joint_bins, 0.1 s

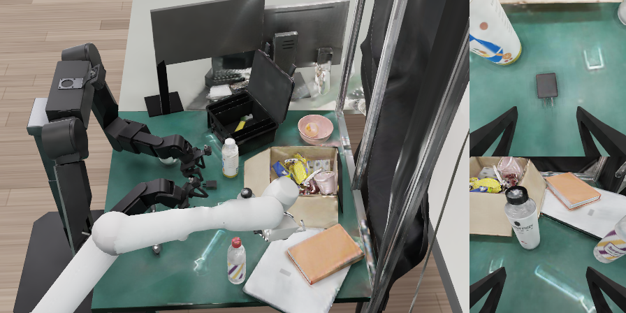R joints -11 40 31 -120 -29 -42 51, 438 -259 188, 85 0 -53, 1 -100 0, 90. L joints 15 4 -40 94 -5 33 -79, 422 -5 81, 53 -7 -85, -11 -99 1, 66. Camera 484 -1545 1769, 3 69 -72, 100 -4 0

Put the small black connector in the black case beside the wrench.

128 128 128 128 128 129 128 231 129 128 129 123 132 128 134 174
